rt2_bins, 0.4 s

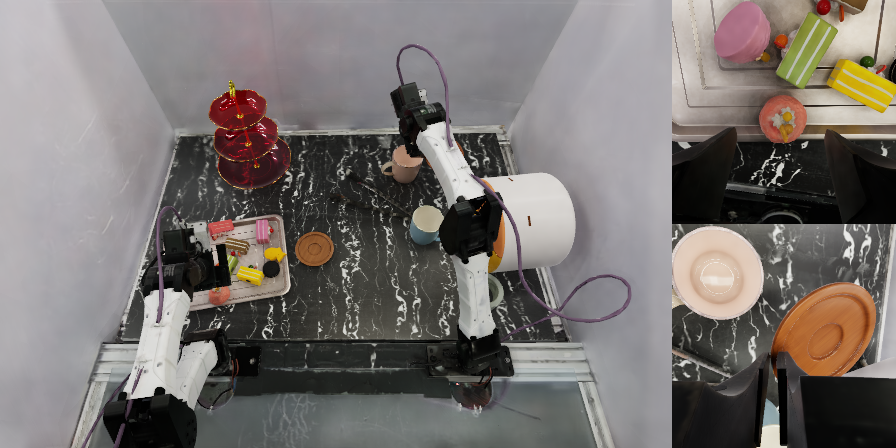R 512 -225 183, 56 -32 -76, -5 -93 36, 7. L 182 331 92, 51 9 -86, 18 -98 1, 71. Camera -168 -4 953, 51 2 -86, 0 -100 -2

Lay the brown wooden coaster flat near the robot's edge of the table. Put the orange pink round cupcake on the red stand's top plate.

0 106 156 138 134 123 129 255 128 128 128 128 128 128 60
